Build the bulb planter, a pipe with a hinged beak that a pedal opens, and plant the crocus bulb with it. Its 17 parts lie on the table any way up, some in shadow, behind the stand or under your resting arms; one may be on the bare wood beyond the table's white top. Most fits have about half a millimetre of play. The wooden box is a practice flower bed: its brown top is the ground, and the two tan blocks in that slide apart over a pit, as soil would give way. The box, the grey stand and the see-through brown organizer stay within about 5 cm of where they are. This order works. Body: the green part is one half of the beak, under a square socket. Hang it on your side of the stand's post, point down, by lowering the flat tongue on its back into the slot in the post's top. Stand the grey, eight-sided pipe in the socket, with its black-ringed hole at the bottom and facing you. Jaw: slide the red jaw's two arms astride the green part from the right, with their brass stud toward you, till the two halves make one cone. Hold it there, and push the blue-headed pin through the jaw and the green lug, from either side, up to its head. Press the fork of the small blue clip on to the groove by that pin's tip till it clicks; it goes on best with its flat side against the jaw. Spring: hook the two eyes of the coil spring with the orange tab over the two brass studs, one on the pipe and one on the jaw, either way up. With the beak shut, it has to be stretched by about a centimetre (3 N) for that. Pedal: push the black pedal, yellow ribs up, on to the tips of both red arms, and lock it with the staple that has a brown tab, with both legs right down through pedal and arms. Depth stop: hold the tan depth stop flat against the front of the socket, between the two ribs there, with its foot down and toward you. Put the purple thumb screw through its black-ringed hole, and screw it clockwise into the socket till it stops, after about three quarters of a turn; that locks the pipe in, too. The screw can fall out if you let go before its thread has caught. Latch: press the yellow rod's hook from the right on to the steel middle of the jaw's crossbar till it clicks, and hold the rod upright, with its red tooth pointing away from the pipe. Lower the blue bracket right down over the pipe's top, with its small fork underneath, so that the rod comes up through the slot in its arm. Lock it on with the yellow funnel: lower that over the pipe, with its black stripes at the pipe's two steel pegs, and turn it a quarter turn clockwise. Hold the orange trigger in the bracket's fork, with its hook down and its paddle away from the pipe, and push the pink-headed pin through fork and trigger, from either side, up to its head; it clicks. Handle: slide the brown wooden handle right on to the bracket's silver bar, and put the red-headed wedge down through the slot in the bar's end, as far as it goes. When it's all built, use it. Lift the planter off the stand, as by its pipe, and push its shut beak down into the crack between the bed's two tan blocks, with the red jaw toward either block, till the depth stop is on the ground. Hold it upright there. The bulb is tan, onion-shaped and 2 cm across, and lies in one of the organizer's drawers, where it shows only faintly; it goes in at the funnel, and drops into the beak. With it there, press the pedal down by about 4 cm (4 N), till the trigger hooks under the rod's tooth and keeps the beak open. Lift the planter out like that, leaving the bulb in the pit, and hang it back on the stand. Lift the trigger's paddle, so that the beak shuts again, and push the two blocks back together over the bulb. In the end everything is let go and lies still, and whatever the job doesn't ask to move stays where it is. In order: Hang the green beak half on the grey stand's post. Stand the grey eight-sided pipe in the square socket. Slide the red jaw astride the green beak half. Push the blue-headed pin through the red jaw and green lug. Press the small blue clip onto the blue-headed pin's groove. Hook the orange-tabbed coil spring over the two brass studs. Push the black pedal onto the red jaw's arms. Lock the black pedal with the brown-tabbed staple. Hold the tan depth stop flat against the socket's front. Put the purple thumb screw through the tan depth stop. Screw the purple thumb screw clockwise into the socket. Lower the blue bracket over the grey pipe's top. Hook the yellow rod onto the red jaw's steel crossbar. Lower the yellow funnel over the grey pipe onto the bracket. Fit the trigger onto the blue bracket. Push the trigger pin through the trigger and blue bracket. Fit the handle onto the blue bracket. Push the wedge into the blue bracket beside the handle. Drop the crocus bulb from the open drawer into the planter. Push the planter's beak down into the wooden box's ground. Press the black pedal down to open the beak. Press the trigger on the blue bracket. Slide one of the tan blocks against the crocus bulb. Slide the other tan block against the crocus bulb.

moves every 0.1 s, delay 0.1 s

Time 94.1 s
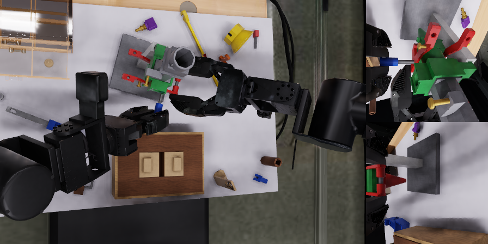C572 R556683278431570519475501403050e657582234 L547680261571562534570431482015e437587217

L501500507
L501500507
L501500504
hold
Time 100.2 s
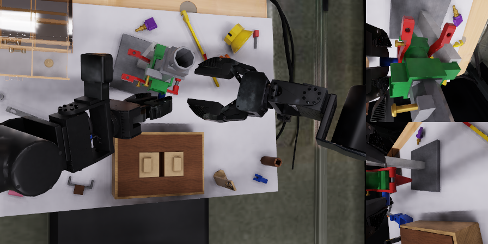C572 R564675275431570519475501403057e665577226 L548680270570562535570431483023e441586221

L502500495499501499507
L502500495
L502501495
L503501494
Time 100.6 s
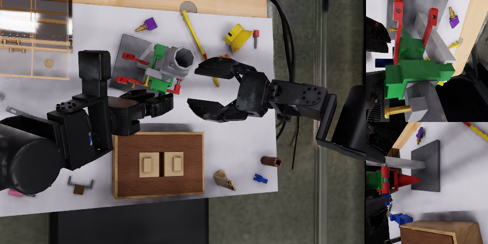C572 R564675275431570519475501403057e665577226 L548679270570562535570430483030e440586221

L503501494
L497496491
L491491487499501501500
L484485484
L480480483
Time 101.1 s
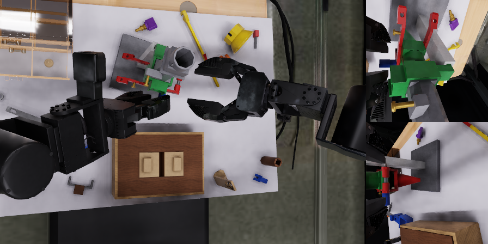C572 R564675275431570519475501403057e665577226 L544676267570563534570431483030e437585216

L487487489
L498495494
L503500494
L503501493
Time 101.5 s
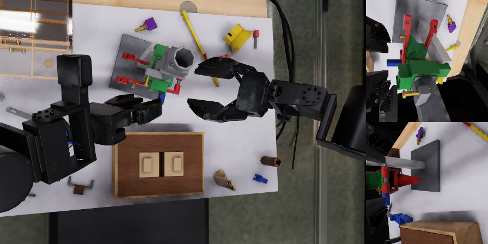C572 R564675275431570519475501403057e665577226 L540672266570562535570431483030e433584209

L502501493
L502501493
L503501493
L503501493
L503501493
L503501494
L503502494
L503502493
L503501493
R513505494500500502479 L503501494
R525510488499499504479 L503501494
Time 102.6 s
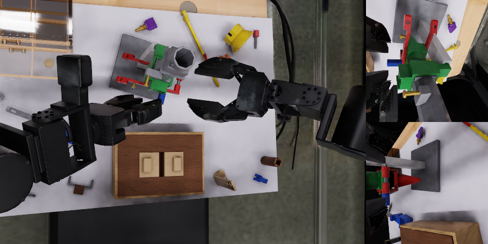C572 R565675275430569519476502403054e667579224 L540672266570563535570431483030e433584209

R532514485498500505482 L503501494
R519508491499500503492 L503501494
R519507490499501503500 L503501494
R524506487500500504500 L502501494
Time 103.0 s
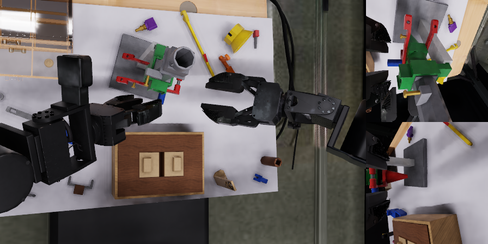C572 R575679270427566517477499403037e675585215 L540673266570563534570431483030e433584209

R532512483499501504500 L502501496
R519506490 L501501498
R519505489500502502500
R525504486501501502500
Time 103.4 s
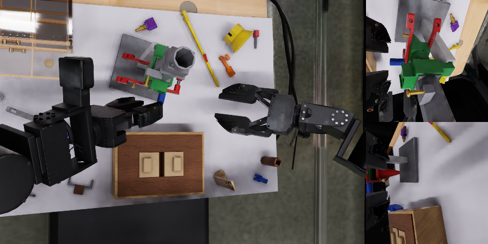C572 R585682265424563517477499403037e682593202 L541673265570563534570431483030e433584209

R530508480499502503500
R517503490
R511500491500501503500
R512499493501500501500
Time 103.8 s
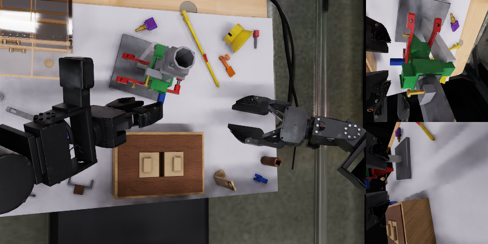C572 R595686258423562516478497403037e686607183 L541673265570563534570431483030e433584209

R518499492501504503500
R526500486502502501500
R519503487
R519501487500502500500
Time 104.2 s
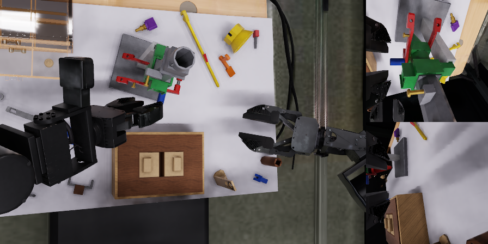C572 R602686253422560519474497404037e683621165 L541673265570563534570431483030e433584209

R524501481501502500500
R529503477500503500500
R518501486
R518500486501502500500
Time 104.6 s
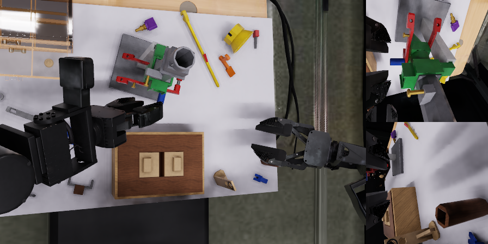C572 R611687246423560521472497404037e679623152 L541673265570563534570431483030e433584209

R524500480501502499500
R529503475500503499500
R519501485
R519502484500503499500
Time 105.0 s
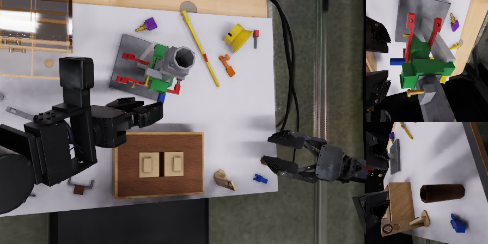C572 R619687239424560524469498405037e675622141 L541673265570563534570431483030e433584209

R523502478500503498500
R527504473500503497500
R518502484
R517504483499503498500
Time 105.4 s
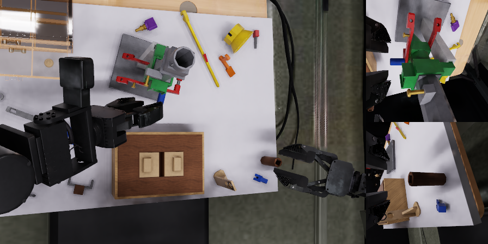C572 R627688231426562526467500406036e670620132 L541673265570563534570431483030e433584209

R520506476499503497500
R523509472499504497500
R516506481499502498500
R511507485499502498500
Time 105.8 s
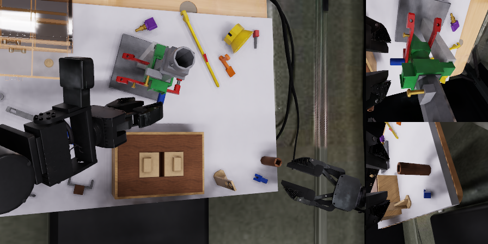C572 R634690222429565528463500407036e665618126 L541673265570563534570431483030e433584209

R510507486499502498500
R510508485498502498500
R508507488
R506505490499501498500
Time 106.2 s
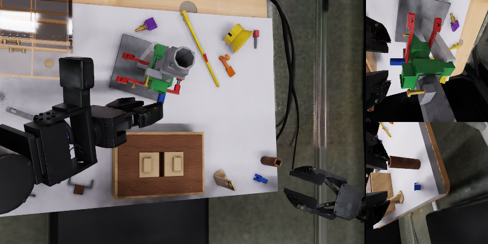C572 R637692217431567528462500408036e663616123 L541673265570563534570431483030e433584209

R505505492e499491497
R504504493e501491498
R505504493499501499500
R505504493
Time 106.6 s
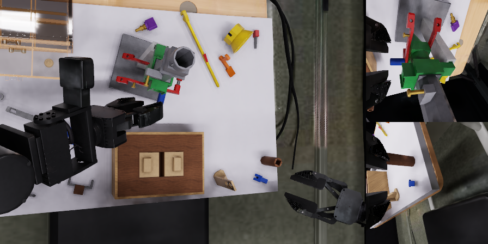C572 R639694214433568529461500408036e662614122 L541673265570563534570431483030e433584209

R504504493
R503502496
R502501497
Re502494501
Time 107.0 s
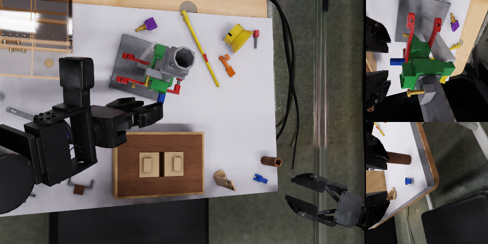C572 R640695213433568529460500408036e662613121 L541673265570563534570431483030e433584209

Re502494501
hold
hold
hold
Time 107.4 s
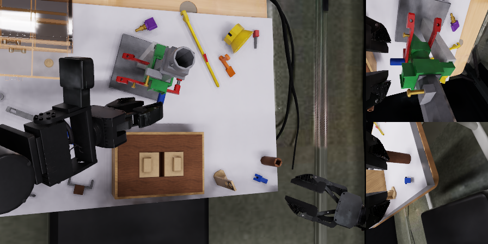C572 R640695213433569529460499408036e662613122 L541673265570563534570431483030e433584209

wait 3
R496515502
R493526503
R490527502500501500500
R490521504e509502509
R490516504e512499511
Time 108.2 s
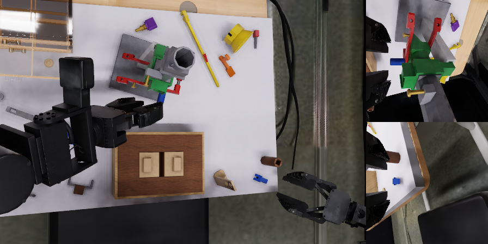C572 R637704215434569531459501409036e664615124 L541673265570563534570431483030e433584209

R491513501
R492512500
R494509502
R495507502e509496509
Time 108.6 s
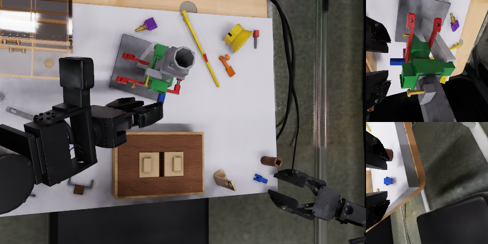C572 R634709215434569530459500409036e667615127 L541673265570563534570431483030e433584209

R495506502e511494510
R494506499
R494506499
R495505501
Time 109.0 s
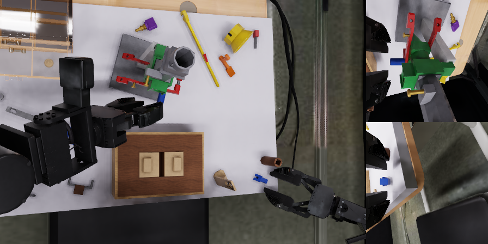C572 R632711216434569530459500409036e670614130 L541673265570563534570431483030e433584209

R497503501e506497506
R498502501e506496506
R499501498
hold
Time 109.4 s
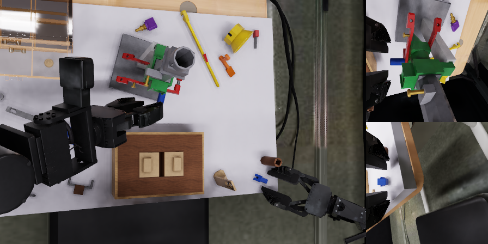C572 R632711216434569530459500409036e671614131 L541673265570563534570431483030e433584209

hold
R500500499499500500464
R500500500499500500464
R499500500500499500473
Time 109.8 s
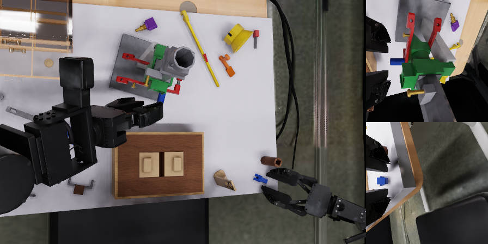C572 R632712216434569529459500409011e671614131 L541673265570563534570431483030e433584209

R499500500500499500490
R499500500500500500490
R500500500500500500490
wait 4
R500493500
R500485500
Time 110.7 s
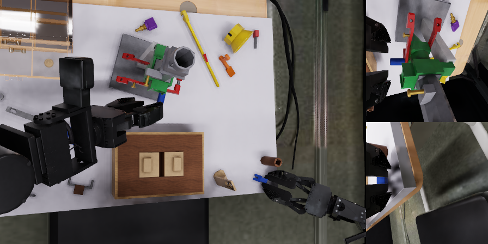C572 R632711216434569529459500409011e671613131 L541673265570563534570431483030e433584209

R499481501
R499481500e501485498
R500489500e502488500
R500497499
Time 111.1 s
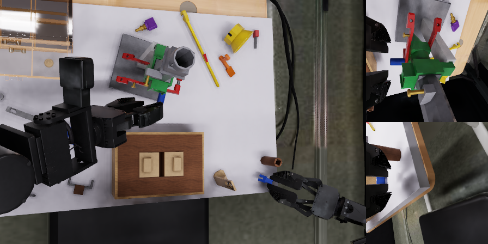C572 R632704216434569529459500409011e670609129 L541673265570563534570431483030e433584209

hold
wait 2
R495497499499502504490e500500500
R488493495495508512490e498499497
R485492491492512517490e496498495
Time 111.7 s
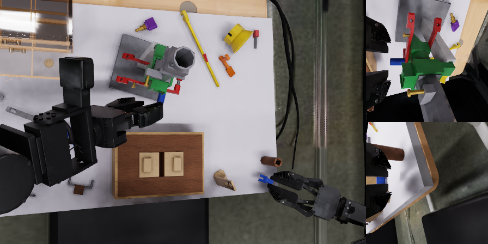C572 R629702216430564531455494411011e670608129 L541673265570563534570431483030e433584209

R490496490492511513490e496498494
R496500494496505506490e497499497
R499501497
hold
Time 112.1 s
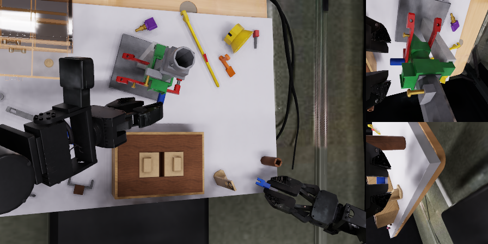C572 R627701214426558534449483416011e670608128 L541673265570563534570431483030e433584209

hold
hold
R497499501499502502490e500500500
R489495504496507509490e501500502
R481491506492512516490e503501504
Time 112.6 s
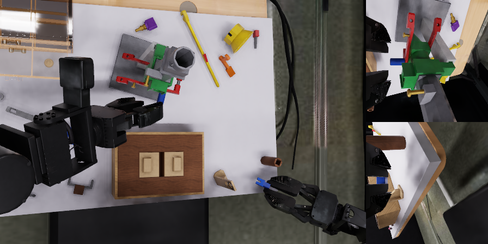C572 R625700215424554536446478419011e670608128 L541673265570563534570431483030e433584209

R476490506489514520490e504501505
R477491505488514520490e504501505
R481493503489512517490e504501505
R487496501493507511490e503500503
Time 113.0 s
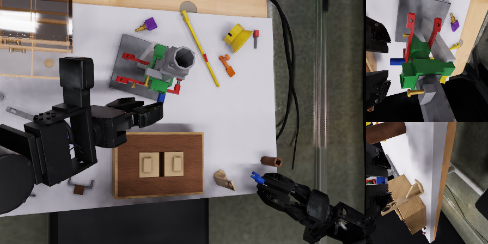C572 R617695218420539545440451436011e671608130 L541673265570563534570431483030e433584209

R493500499497503505490e501501502
R498501499
hold
hold
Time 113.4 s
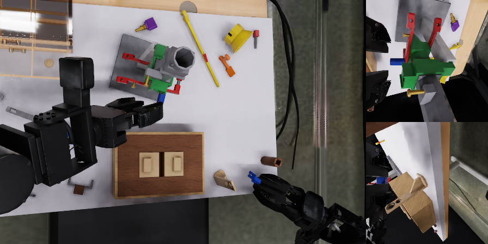C572 R616695218419536546441447439011e671608131 L541673265570563534570431483030e433584209

hold
R498499503498501502490e502500502
R492495510495506508490e503503505
R484491517492511515490e505506508
R478490519488514520490e506508510
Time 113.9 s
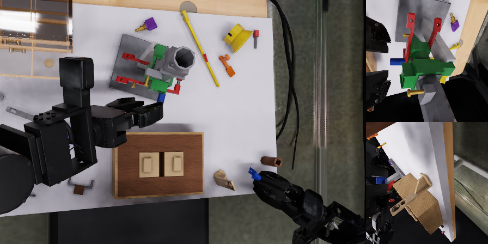C572 R613693222420531552442436449011e673609132 L541673265570563534570431483030e433584209

R478492517486513520490e506509510
R480495512487510517490e505507509
R486497507491506511490e503505506
R492499501496501505490e501502503
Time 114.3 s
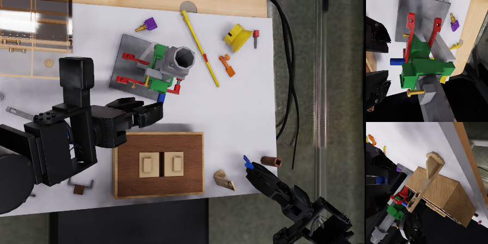C572 R607691228423522560453417471011e674612135 L541673265570563534570431483030e433584209

R497499500
hold
hold
hold
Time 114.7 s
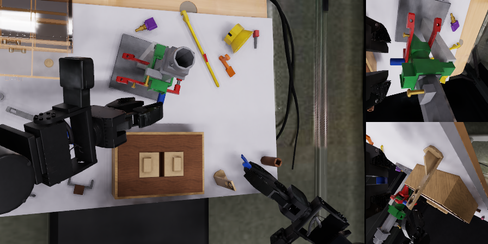C572 R606691228423522559454416471011e675612136 L541673265570563534570431483030e433584209

R499499501500501501490e499501499
R498496506500503502490e499502500
R497492512499505505490e500504502
R496486518499506508490e501506504
R495483523498508511490e502508506
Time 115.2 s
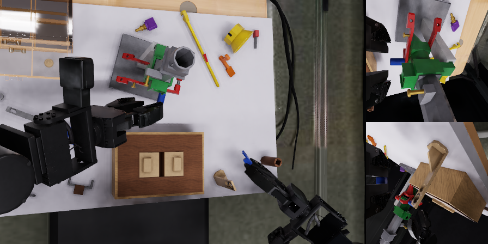C572 R606688233425518564458413475011e675614137 L541673265570563534570431483030e433584209

R495482527497510513490e502509507
R494481529495511515490e502510508
R495481530494511516490e503511509
R495482530493511517490e503511510
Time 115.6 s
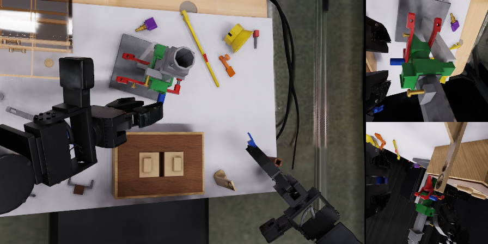C572 R605681245434508575474404488011e676617140 L541673265570563534570431483030e433584209

R495485529491511518490e503511511
R494488527489510519490e503511512
R494491524488509519490e503510512
R492494521486508519490e503509513
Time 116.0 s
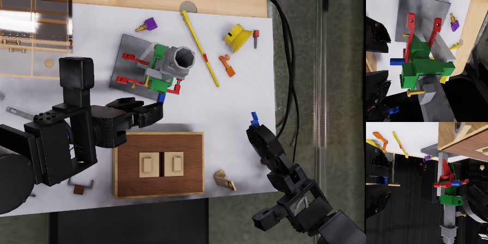C572 R604677256445506584500400507011e677622144 L541673265570563534570431483030e433584209

R490498518485507519490e503509513
R487501514485505518490e503509513
R485504510485504518490e503508513
R483504506485503517490e503506513
